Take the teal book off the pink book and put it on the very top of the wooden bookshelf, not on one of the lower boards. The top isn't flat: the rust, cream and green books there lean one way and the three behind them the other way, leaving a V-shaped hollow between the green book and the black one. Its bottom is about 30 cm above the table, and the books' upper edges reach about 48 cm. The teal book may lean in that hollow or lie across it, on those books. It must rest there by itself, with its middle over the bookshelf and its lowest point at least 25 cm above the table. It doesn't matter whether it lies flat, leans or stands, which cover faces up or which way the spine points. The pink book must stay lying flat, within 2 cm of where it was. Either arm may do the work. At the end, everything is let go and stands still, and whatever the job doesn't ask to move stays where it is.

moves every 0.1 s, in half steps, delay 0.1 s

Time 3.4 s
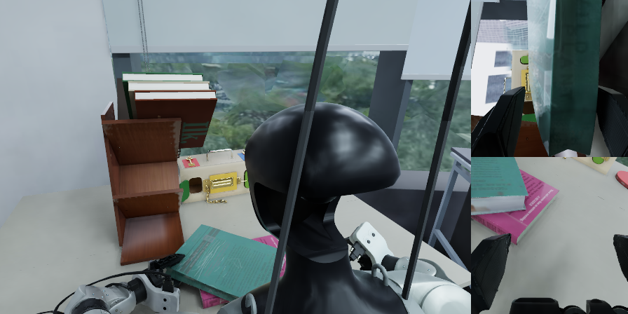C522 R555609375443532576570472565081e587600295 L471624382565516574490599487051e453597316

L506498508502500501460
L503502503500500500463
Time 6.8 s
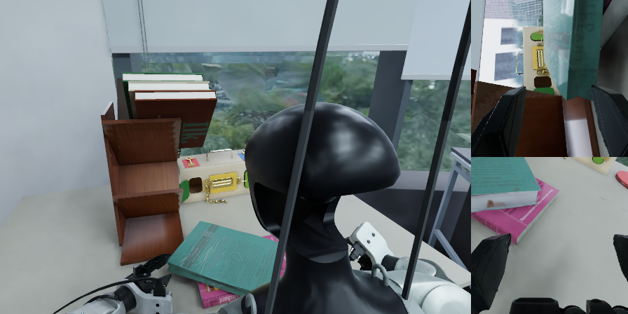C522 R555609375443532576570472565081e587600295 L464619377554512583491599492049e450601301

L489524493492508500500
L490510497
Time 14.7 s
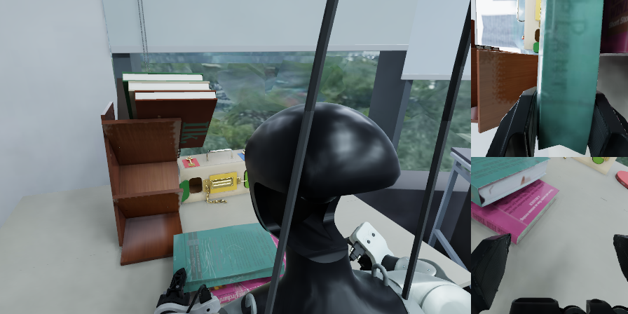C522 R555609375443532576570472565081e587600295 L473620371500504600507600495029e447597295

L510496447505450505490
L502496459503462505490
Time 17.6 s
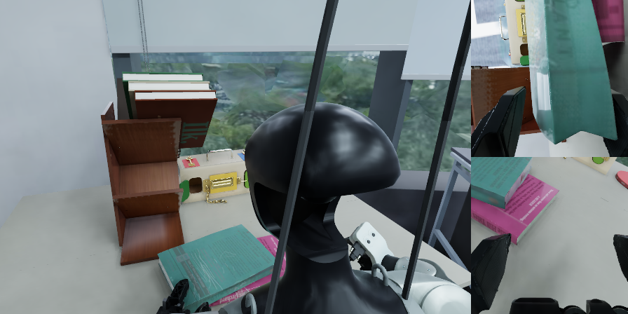C522 R555609375443532576570472565081e587600295 L475624365520516597494599485050e443591290

L496500522496576493500
L487504519493574494500
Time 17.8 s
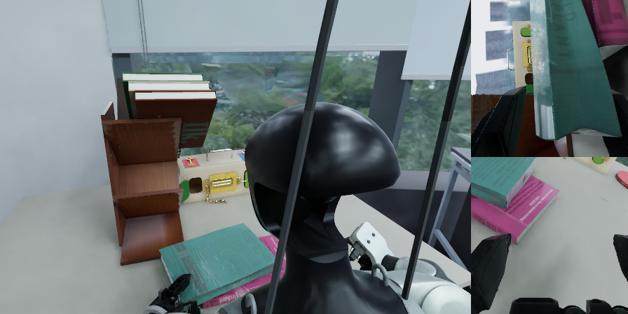C522 R555609375443532576570472565081e587600295 L477623368544515589492599488050e441587295

L484506514495562497500
L480504513495550497500
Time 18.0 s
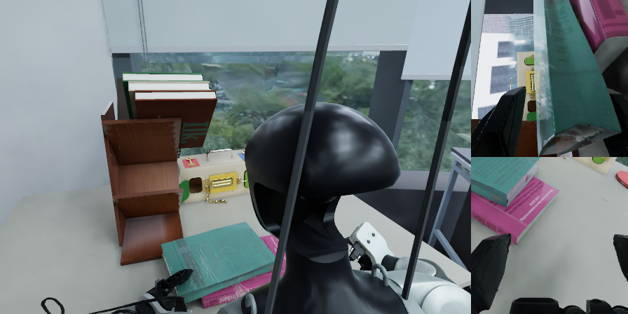C522 R555609375443532576570472565081e587600295 L478623370564514576490599490050e442586302

L475506508494532498500
L473504508494518500500
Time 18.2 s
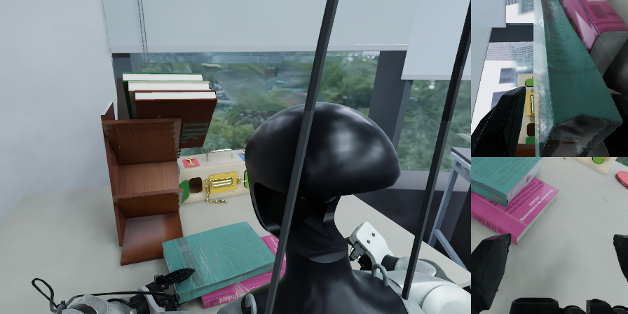C522 R555609375443532576570472565081e587600295 L478624370576514563489599491050e444587310

L472498505498504501460
L479492509500496500460
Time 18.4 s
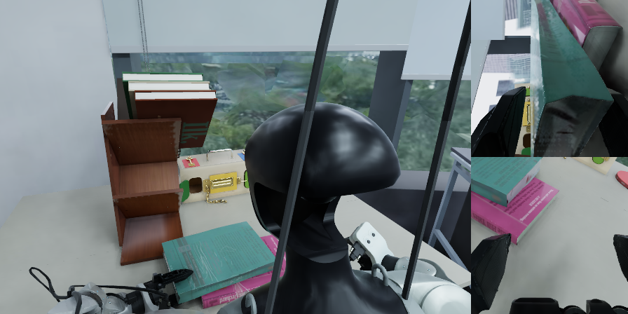C522 R555609375443532576570472565081e587600295 L477625370580515558489599490043e447587315

L485492511502494501463
L487494509501494502468
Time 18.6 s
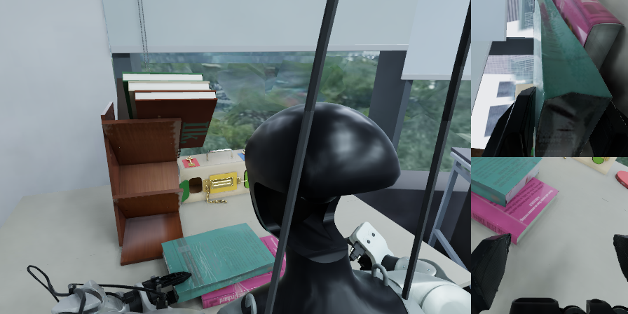C522 R555609375443532576570472565081e587600295 L477624370581514557490599490032e447587316

L487494509501494502469
L489494510501494502469
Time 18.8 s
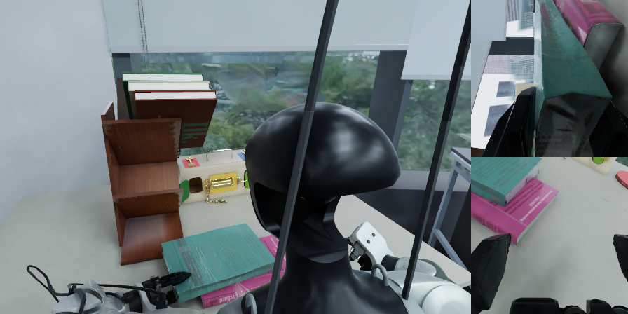C522 R555609375443532576570472565081e587600295 L476624370580515558490599490032e447587316

L492490508507496496490
L494486507511498488490
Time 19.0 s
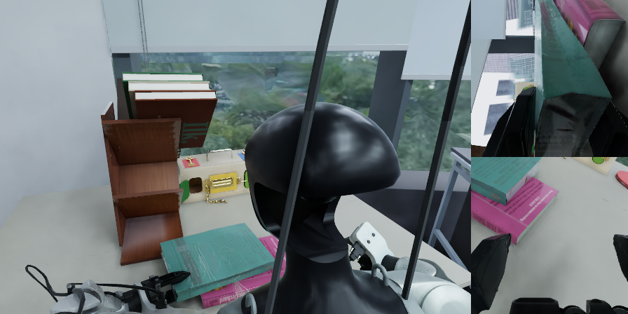C522 R555609375443532576570472565081e587600295 L476624370580515559490599489032e447587316

L495480503515498483490
L498474499515500481470
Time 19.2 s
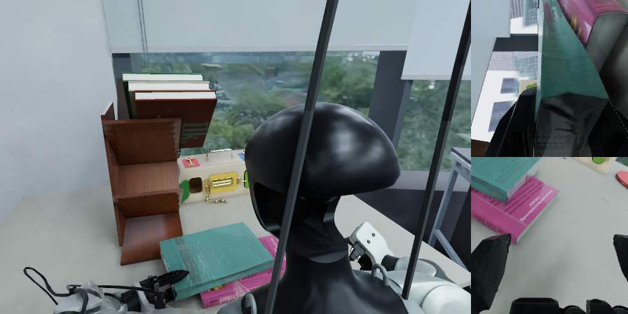C522 R555609375443532576570472565081e587600295 L475623371580510560493599492030e448588316

L501450496512500487472
L504432491506500491473
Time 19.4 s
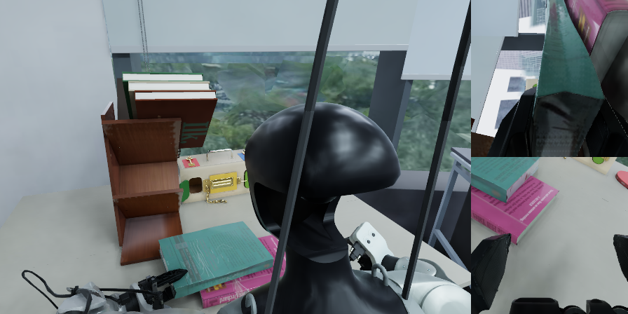C522 R555609375443532576570472565081e587600295 L474622371580506560496600495028e447588316

L507408489506500491473
L519396490507502489473
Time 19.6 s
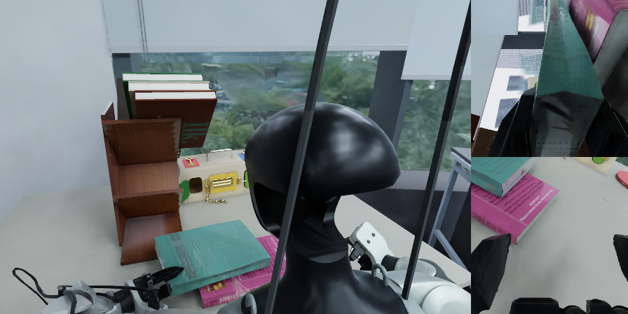C522 R555609375443532576570472565081e587600295 L473617369579507561495600495028e444585313

L516426494506502491490
L519454499505504489490
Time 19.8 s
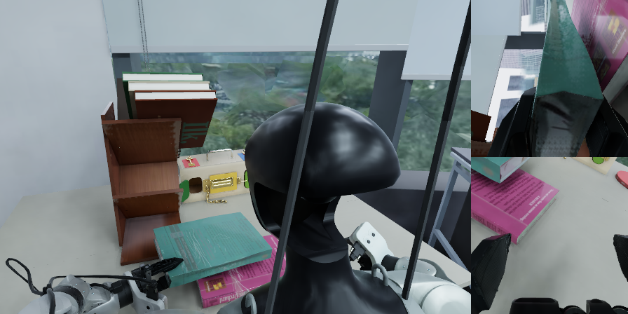C522 R555609375443532576570472565081e587600295 L474610368579507561495600496028e442581309

L512478503504502491490
L505482503506500491490
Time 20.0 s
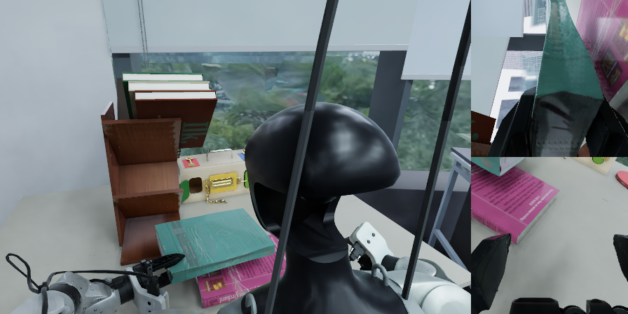C522 R555609375443532576570472565081e587600295 L475609368580506560496600495028e441580308

L505480505506500493490
L503480505506500493490
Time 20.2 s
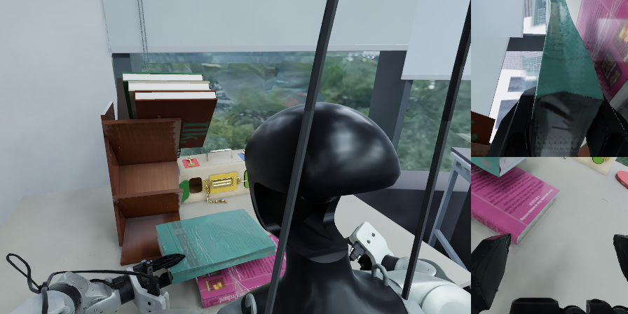C522 R555609375443532576570472565081e587600295 L475608368580505560497600495029e441580308

L503484503505500495490
L501488502
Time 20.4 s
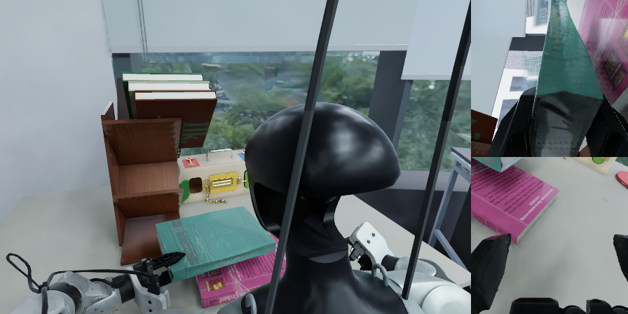C522 R555609375443532576570472565081e587600295 L475607368580504560498600496029e441580308

L502492501
hold
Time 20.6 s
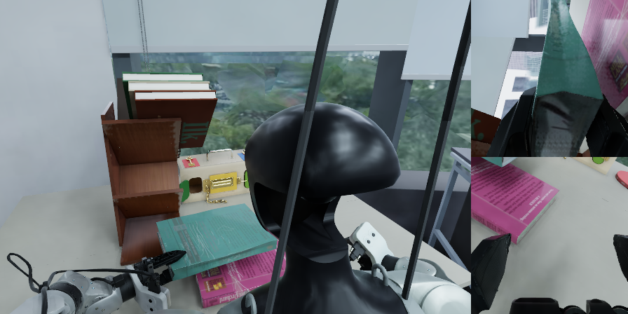C522 R555609375443532576570472565081e587600295 L476606368580502560499600498029e441580308

hold
hold
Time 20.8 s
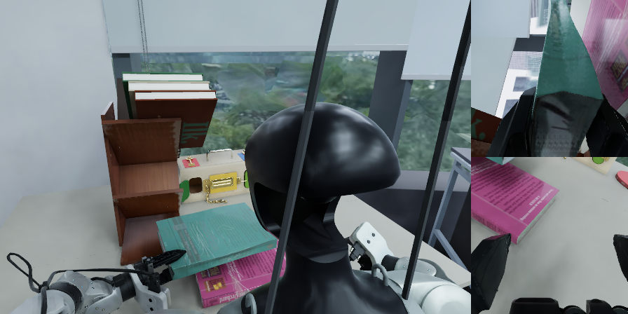C522 R555609375443532576570472565081e587600295 L476606368580502560500600498029e441580308

hold
L504486493505502497490
L508472486508504494490
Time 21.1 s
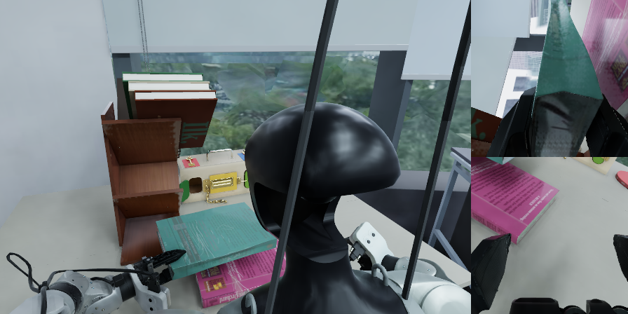C522 R555609375443532576570472565081e587600295 L475606368580501560499600498028e441579308

L520432470520508487490
L529402458530512479490
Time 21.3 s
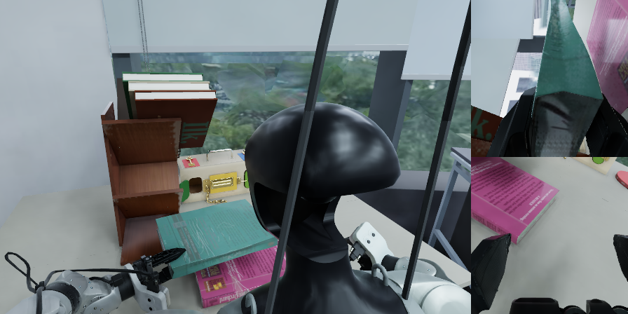C522 R555609375443532576570472565081e587600295 L476603367581498559501600501028e440578306

L535374453536514474490
L539366454536512472490
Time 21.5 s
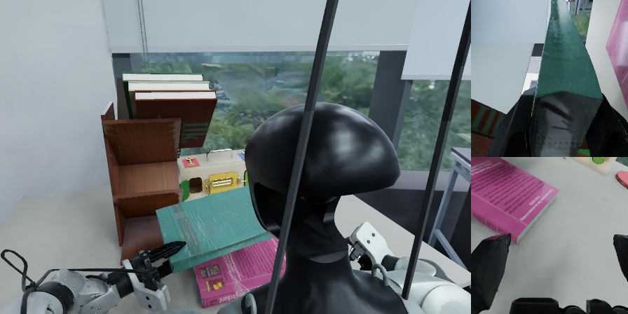C522 R555609375443532576570472565081e587600295 L478594363582488556507599510028e439575302

L534358457536508472490
L527358461534504472490
